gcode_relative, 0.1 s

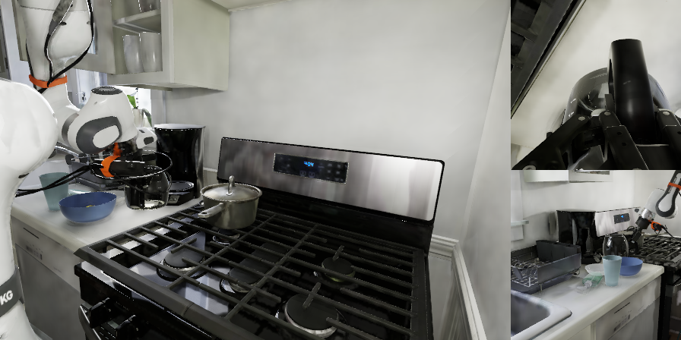R 479 292 119, 40 25 -88, -53 85 0, 29. Camera -79 -449 385, 86 47 -21, 49 -87 4

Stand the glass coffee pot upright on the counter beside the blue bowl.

G91 G1 X-0.1 Y-0.5 Z-8.2 A-0.2 B-0.1 C-0.1 S0.2
